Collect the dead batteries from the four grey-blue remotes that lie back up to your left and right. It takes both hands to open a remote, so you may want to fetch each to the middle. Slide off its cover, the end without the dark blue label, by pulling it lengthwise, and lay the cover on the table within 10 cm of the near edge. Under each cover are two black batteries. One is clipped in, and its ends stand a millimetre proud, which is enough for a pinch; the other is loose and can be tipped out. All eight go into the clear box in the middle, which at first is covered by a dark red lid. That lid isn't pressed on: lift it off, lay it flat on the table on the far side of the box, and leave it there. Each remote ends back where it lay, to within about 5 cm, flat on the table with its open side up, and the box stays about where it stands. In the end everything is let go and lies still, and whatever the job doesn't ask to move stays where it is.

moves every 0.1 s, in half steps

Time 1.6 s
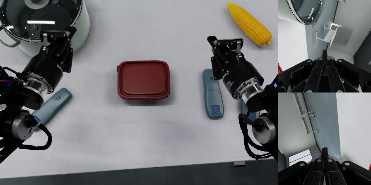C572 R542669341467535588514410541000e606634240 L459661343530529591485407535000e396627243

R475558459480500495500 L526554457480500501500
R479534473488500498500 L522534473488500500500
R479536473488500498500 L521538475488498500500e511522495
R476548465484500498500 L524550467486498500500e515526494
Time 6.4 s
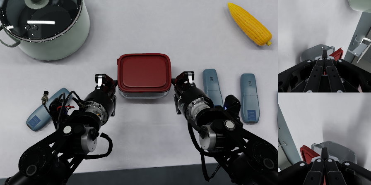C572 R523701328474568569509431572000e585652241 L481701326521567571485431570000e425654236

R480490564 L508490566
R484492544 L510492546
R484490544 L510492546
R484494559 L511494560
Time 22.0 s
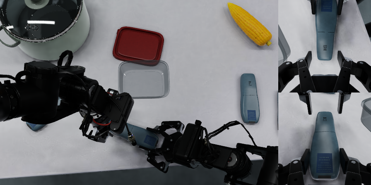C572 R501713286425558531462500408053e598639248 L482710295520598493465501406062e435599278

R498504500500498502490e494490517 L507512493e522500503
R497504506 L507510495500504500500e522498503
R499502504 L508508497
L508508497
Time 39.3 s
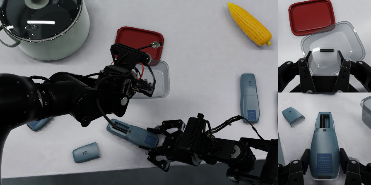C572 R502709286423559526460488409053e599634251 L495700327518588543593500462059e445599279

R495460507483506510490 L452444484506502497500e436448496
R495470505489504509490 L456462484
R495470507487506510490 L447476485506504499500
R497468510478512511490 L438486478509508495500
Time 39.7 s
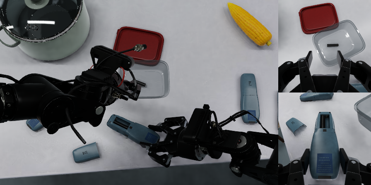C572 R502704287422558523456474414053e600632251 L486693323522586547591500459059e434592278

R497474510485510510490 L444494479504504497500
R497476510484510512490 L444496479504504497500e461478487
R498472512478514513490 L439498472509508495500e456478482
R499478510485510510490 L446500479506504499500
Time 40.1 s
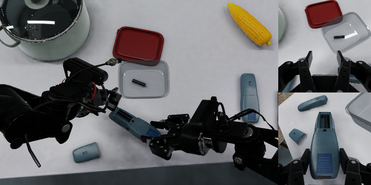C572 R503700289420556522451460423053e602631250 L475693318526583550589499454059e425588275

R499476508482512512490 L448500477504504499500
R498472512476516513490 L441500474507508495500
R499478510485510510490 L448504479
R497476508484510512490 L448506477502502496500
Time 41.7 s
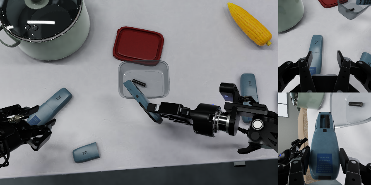C572 R506689302412540527460408504053e603634246 L436698299545570556579499438059e395593254

R494490517473518519490 L454512480504502499500e468520454
R494490517474518517490 L454512482
R492490519472518517490 L460510485502500498500
R492490519473518519490 L466506486504502499500
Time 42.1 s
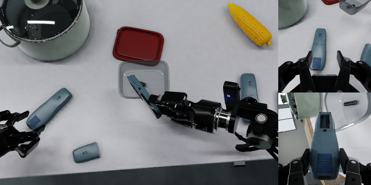C572 R506688306412536532473408528053e602636245 L428700296547568557578499437059e391597248

R493490519473518519490 L466508486504502501500e481516463
R494492517473518519490 L470508486502502500500e479516459
R493490519473518519490 L463508487502500498500
R494492517473518519490 L470508486
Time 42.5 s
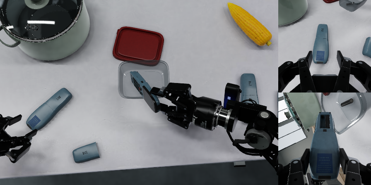C572 R507687310412531537490414550053e600639244 L423702294549566557576499435059e388599242

R494492517473518519490 L473506489
R494496513473518521490 L481504492502500500500e489508474
R496498514475516523490 L481502493e488510470
R496500512475516523490 L479504491
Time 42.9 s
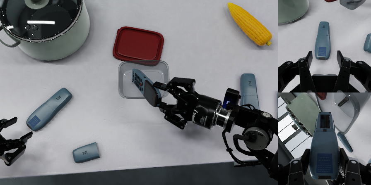C572 R507687313413526542509425566053e599641242 L420703292550565558576500435059e387601239

R496498512475516523490 L485504494500500500500
R495500509475516523490 L488500496
R496500512475516523490 L490502497e493508479
R496500512475516525490 L492502497e493508477
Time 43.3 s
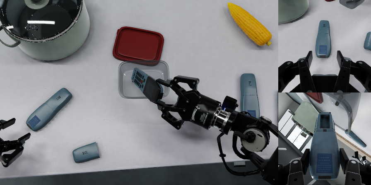C572 R508688315415521548529442576053e597645240 L419703292551564557575500434059e386602237

R496500512475516525490 L487502494
R495500509475516523490 L490500497
R497500510477516521490 L494500499
R497500508479512520490 L494500499
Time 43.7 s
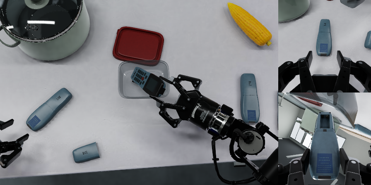C572 R509688317418517554546462581053e595647238 L418703291550565557575500434059e386603235

R495500505482510516490 L496500499e494506481
R495498505489508511490 L496498499e493506477
R492494503495504507490 L494500497
R492494501
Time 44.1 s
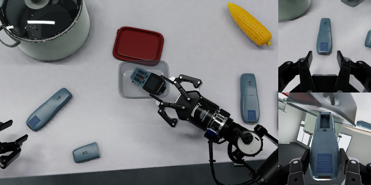C572 R509689318419516557551471581053e594649237 L417703291550565557576500435059e385603233

R494496501
R496496501
R494494501
R496494501
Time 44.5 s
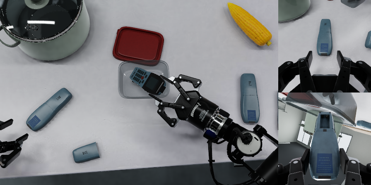C572 R508688318419515557552471581053e594649237 L418703291550565558576500435059e385603233

R498496502
hold
hold
hold
hold
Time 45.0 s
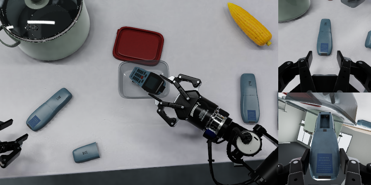C572 R508688318419515557552471581053e594649237 L418703291550565558576500435059e385603233

R500500498502498496490 L500500500500502500517
R502498496507498493490 L500500500500502500517
R509494493518494486490 L498500502502500500511
R512496487525492479490
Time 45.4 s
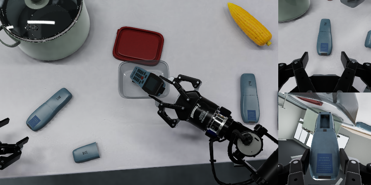C572 R509687317419516556547461579053e595648237 L417703291550565558575500434076e385604233

R514494488527492475490
R514494488527492475490 Le496506485
R516494488527492475490 Le496506483
R516494488527490475490 L494500497
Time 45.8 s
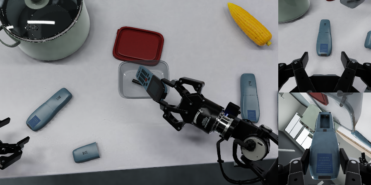C572 R511686315418519554533438571053e599645236 L418703291551564558575500434076e385604231

R516492488527490475490 L496500499
R515492490527492475490 L499498504
R516492488527492475490 L500498502
R518494488526492473490
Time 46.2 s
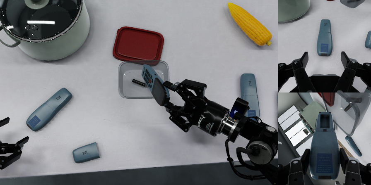C572 R513684312418523553516421559053e603641236 L418703291550564558575500434076e385604231

R523496491524492471490
R529496494522494471490 Le498506484
R533496496522494469490 Le496506483
R535498496520494468490
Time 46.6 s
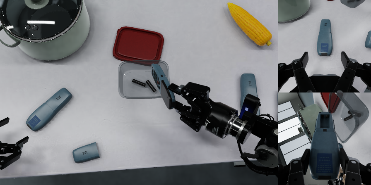C572 R518684311422532554495411546053e608636235 L417703291550564558575500434076e384605229

R537498497520496468490
R537498497520496466490
R535498494520494466490
R537498497520494468490
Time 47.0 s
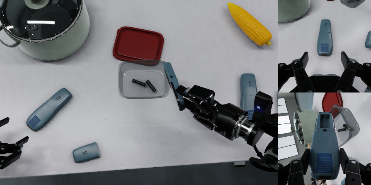C572 R525683310428541556473409532053e612630234 L417703291550564558575500434076e384605229

R537498497520496468490
R537498497520496466490
R535498494518494466490 Le498506486
R535500496518494468490 Le498506486
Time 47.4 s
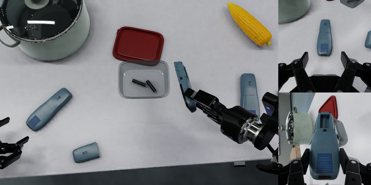C572 R531683309437549560451415518053e615625233 L418703291550564558575500434076e384606228

R534508500518496466490
R532516500516498466490
R528522502514496466490
R528526502514496466490
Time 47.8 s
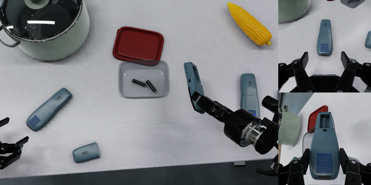C572 R538688310449557565430429507053e616623234 L418703291550564558575500434076e384606227

R528526504514498466490
R524526503514498466490
R522526503514496466490
R520526503514496468490
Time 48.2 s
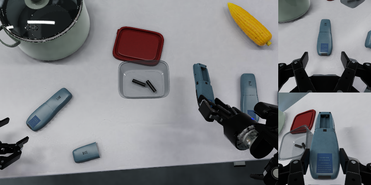C572 R544694310464561570414449500053e615624236 L417703291550564558575500434076e384606227

R520526503514498468490 L500502500e500508488
R522528503512498465490 L502504502e500510488
R520528505512498467490 L509512509
R519526507514498468490 L520520519
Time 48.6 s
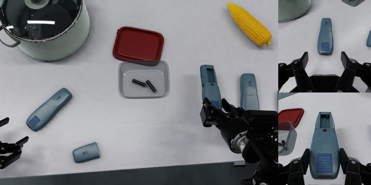C572 R550700311479561576404473495053e612627238 L417704292550565558576500435076e384608226

R516528502512498471490 L527522524
R510530501509498477490 L527520526
R506530501507498481490 L525520525
R506532499504498482490 L525518523
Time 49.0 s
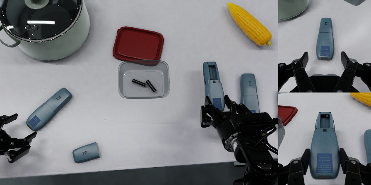C572 R552704314488557581401491491053e608635236 L421709296550565557575500434076e385612229

R507546481500502488490 L524516521
R502538486499502492490e480540465 L522514521
R499522490 L514508514
R499516494500500498490 L515506512
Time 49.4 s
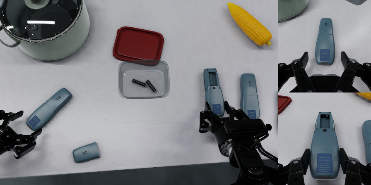C572 R553709312492558581400496493053e605643229 L423711298550565557575500434076e387615231

R500514500502498496490 L514508514
R498512498e487520478 L515508512
R498510500500500498490e485522472 L513506510
R499518492498500498490 L513506510
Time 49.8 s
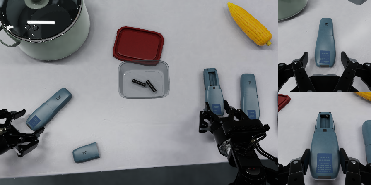C572 R554712312493558581400498492053e603645226 L424713300550565557575500434076e387617232

R499514494 L513506512
R500508500 L511504509
R498508500500500498490e485520474 L511504509
R498506498e482522469 L511504507
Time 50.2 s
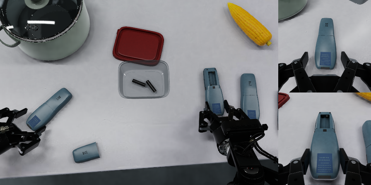C572 R554713313493557582400500492053e601647224 L425713301550565558575500434076e388618232

R495512489 L511502505
R499506494 L509502505
L507500505
L507500505
L507500505e501510492
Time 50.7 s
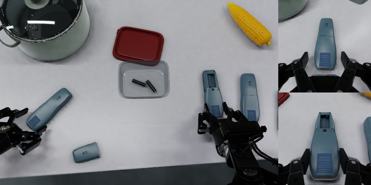C572 R554713312493558581400499492053e600649222 L426713301550565558575501434076e388619232

L507500505e501510492
L504502499
hold
hold
hold
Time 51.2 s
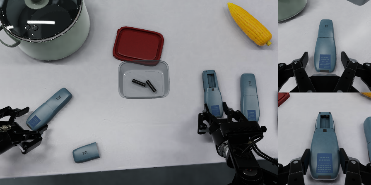C572 R553713312493558581400499492053e600649222 L426714302550564558575500434076e388619232

R500502500500500498516 L500500500500500500460
R500502500500500498516 L500500500500500500460
R500500500500500500513 L500500500500500500460
L500500500500500500460
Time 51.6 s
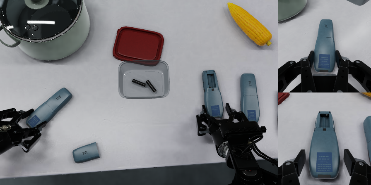C572 R554714312493558581400500492067e600649222 L426714302550564558575500434052e388620232

L500500500500500500460
L500500500500500500460
hold
R500490498 L500494498
R501480494 L501488496
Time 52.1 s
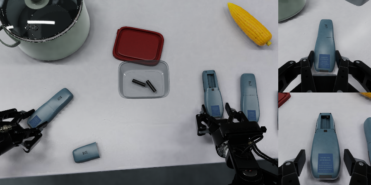C572 R553712311493557582400500492067e601648221 L427713301551564557575499434052e388619231

R504460482 L495472491
R505444474e514492457 L489460489
R501448476499490496500e514490455 L502458486502502502490
R496466471493484493500 L514460486502506502490
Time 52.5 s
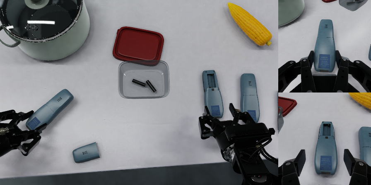C572 R553702307491558581401501487067e604646216 L429707298552564557574499433052e386614229

R494478481491476489500 L536470484500510500490
R493482491494470487500 L550476486500512500490
R495484495494468485500e522474505 L562484486502514500490
R495486495492468485500e517478506 L564488488502514502490
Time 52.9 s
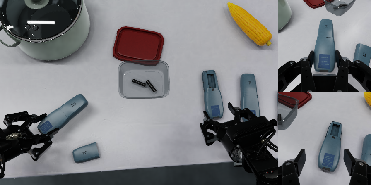C572 R551699305479564574406509466067e609640217 L440703295556565552568500426052e385612229

R497494496495482491500 L543494493500508500490
R496490498497480492500 L551492492500510498490
R491488493494470487500 L562496490502512500490
R498490500495482489500 L547494494502510498490
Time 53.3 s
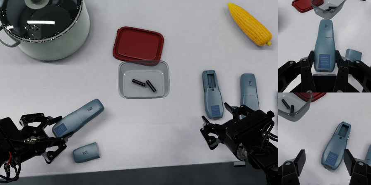C572 R549698303472569567414513451067e612636221 L451702293560564548562500422052e386613231

R498488502497482492500 L545496494500508498490
R491490495493472489500 L556498491500510500490
R494486497492466485500 L572496489500514498490
R494484499494466483500 L569498493500512498490
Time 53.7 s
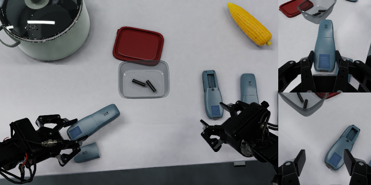C572 R546696301465575556427516433067e614630226 L461703291563565543556500417052e388616234

R494486501494468483500 L567498494500510498490
R490488501494468485500 L565500494500510498490
R485492504496468485500 L561502494502510500490
R484498502494468485500 L561502496502510500490
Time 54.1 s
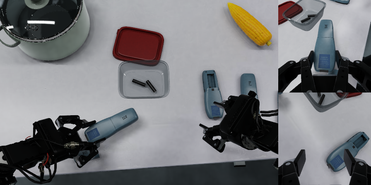C572 R544695299462582542447518417067e614624235 L474704289565565539551500414052e391621239

R478500501494468487500e488462565 L559500495500508498490
R473498505494466487500e483456570 L557500497500508498490
R476494511496466485500 L555502495500508498490e524514531
R472494511498468486500 L553502497502508498490e526512534
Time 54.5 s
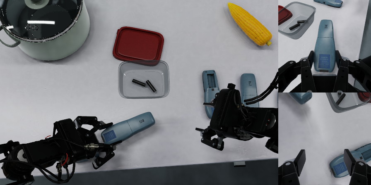C572 R539697298462588527471516406067e611618247 L485704288568565535546500411052e396625243

R469500502494466487500 L549502498502508500490
R468502500494466487500e459458567 L547502498500506500490
R469500504494466487500e453452569 L545502498500506500490
R468494510496466487500 L543502497500506500490
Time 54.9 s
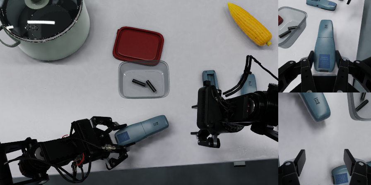C572 R534699296466593512495511401067e602612259 L494705287569565532542500409052e401628248

R469500508496466487500 L536506499500506498490
R466506498494466487500 L532510500
R468512498496470487500e433468550 L530512500502504500490
R468518496495474489500e432468544 L531512498e525506523
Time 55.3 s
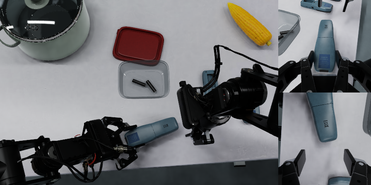C572 R529701295474596500518505402067e591608268 L500708287570564530539500408052e405632250

R471518504499478492500 L522514499500504500490e522502521
R474522499497482494500 L516512500
R481526493497486496500 L510514501
R484526496499490496500e456490516 L506516499
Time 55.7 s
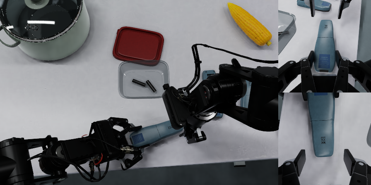C572 R525706295478597495529502404067e582607273 L503710287571564529538500407052e408633253

R489526495498494498500e458486517 L504516499
R488518502500494498500 L502512498
R494510501 L502506498
R496512498 L502506498e505494511
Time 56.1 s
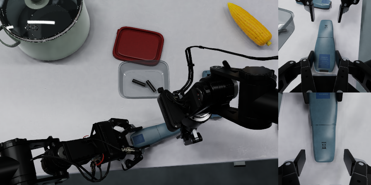C572 R523710294479598494532501405067e576606275 L503713287571565529538500408052e409634253

R496514498500496498500e473488509 L502504498e506494513
R496512498e468482510
R493504505 L500502502
R496506503 L500504502
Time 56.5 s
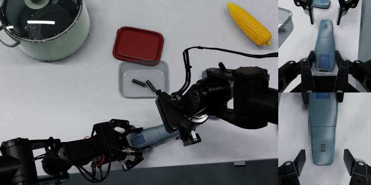C572 R523712294480598494533501406067e572605276 L503713287571564529538500407052e410633254

R496508499 L500504502
R498508498e477490505
R498508498498498498500e475488505
R495504505
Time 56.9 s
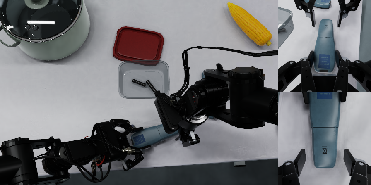C572 R523713294480598493534500406067e570604276 L504714287571564529538500407052e410634254

R496504501
hold
hold
hold
R500502500500498500460
